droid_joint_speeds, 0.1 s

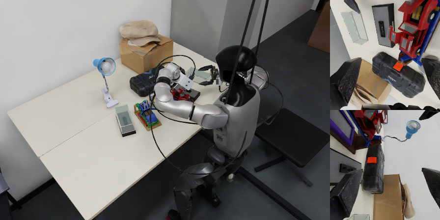R joints -25 -67 19 30 -36 -67 -18, 311 -183 139, 57 81 -10, 17 1 99, 82. L joints -101 49 -75 11 3 -30 -53, 325 -21 182, 21 -52 -83, -4 84 -54, 82. Camera -321 718 961, 50 -50 -71, -70 -71 0

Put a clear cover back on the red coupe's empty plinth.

[0.19, 0.00, 0.23, 0.06, 0.93, 0.15, 0.40, 0.00, 0.00, 0.00, 0.00, 0.02, 0.00, -0.01, 0.00, 0.00]
